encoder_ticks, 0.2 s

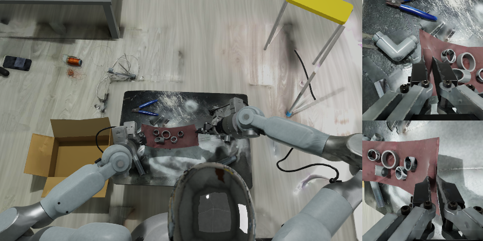R joints 28 42 -81 101 147 -24 25, 472 -31 109, 18 55 -82, 8 -83 -55, 9. L joints 40 -27 12 -125 -105 21 -55, 462 200 115, 61 -16 -77, 3 -98 22, 9. Camera -8 55 1282, 41 -1 -91, 1 -100 2
2372,2527,1127,3202,3726,1773,2330,9,2508,1736,2181,621,851,2288,1426,9

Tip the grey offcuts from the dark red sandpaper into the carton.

2372,2527,1128,3201,3726,1774,2329,0,2508,1738,2181,622,851,2288,1427,0
